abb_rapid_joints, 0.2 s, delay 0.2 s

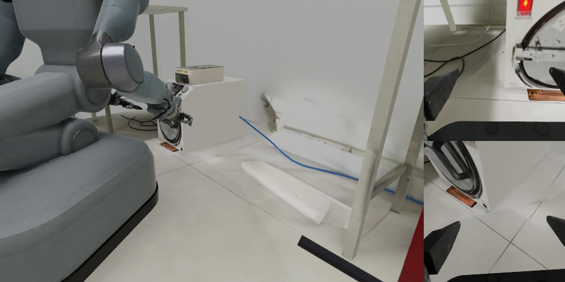R joints -114 73 27 122 12 -15 3, 289 -209 217, 78 12 -61, 15 -99 0, 101. L joints 78 -68 -22 -96 -10 10 17, 494 150 219, 81 -42 -41, -47 -88 -2, 101. Camera -752 -733 599, 88 31 -37, 34 -94 0
T_ROB_R: MoveAbsJ [-114.5,72.6,26.8,121.8,12.0,-14.8,3.1], vmax, fine, tool0;
T_ROB_R: g_MoveTo 101.4;
T_ROB_L: MoveAbsJ [77.8,-68.3,-22.3,-96.1,-10.1,9.9,17.5], vmax, fine, tool0;
T_ROB_L: g_MoveTo 101.4;

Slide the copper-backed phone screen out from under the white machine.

T_ROB_L: MoveAbsJ [74.0,-68.3,-17.2,-88.3,-7.2,6.7,20.8], vmax, fine, tool0;
